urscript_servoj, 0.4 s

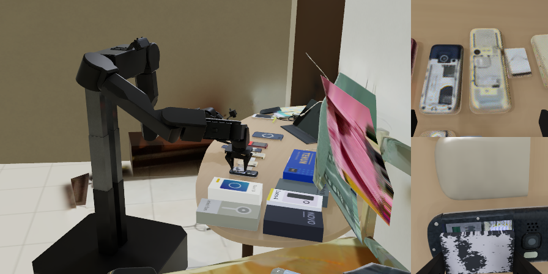R joints -63 5 70 -41 -46 54 68, 533 -11 31, 0 10 -99, 100 -1 0, 52. L joints 2 -4 0 107 6 0 -57, 446 219 64, 79 -3 -62, -2 -100 2, 99. Camera 1001 -1659 790, -33 88 -34, 94 35 0
servoj([-1.0916, 0.0870, 1.2143, -0.7196, -0.8018, 0.9434, 1.1904]) # right
rq_move(122) # right
servoj([0.0399, -0.0721, 0.0082, 1.8659, 0.1021, -0.0075, -0.9972]) # left
rq_move(2) # left

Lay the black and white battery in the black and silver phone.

servoj([-1.0981, 0.0698, 1.2269, -0.6897, -0.7849, 0.9617, 1.1617]) # right
rq_move(134) # right
servoj([0.0379, -0.0761, 0.0119, 1.8708, 0.1076, -0.0095, -1.0003]) # left
